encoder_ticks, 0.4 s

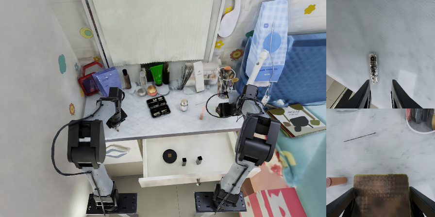R joints -20 108 71 -29 -26 -22, 425 -305 75, 50 29 -82, 20 -96 -21, 65. L joints -2 105 70 -44 -11 -42, 372 250 58, 21 19 -96, 66 -75 0, 27. Camera -131 -4 924, 56 1 -83, -1 -100 -2
1819,3272,2855,1719,1750,1792,65,2027,3238,2844,1553,1921,1574,27

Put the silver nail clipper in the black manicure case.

1821,3246,2871,1715,1752,1787,50,2038,3235,2812,1595,1891,1551,27
